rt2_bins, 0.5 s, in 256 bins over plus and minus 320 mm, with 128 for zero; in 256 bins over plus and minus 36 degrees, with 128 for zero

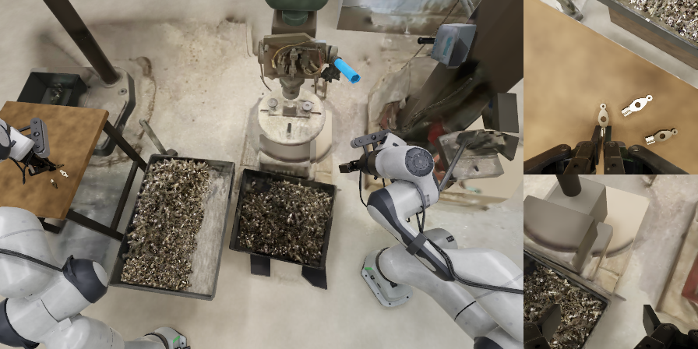R 350 -414 392, 47 -1 -89, -3 -100 -1, 87. L 634 576 490, 3 1 -100, -100 -6 -3, 7. Camera 6 10 1319, 40 -10 -91, -31 -95 -4

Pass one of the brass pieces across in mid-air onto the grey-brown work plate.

0 114 146 145 136 128 163 1 116 109 151 121 132 124 255
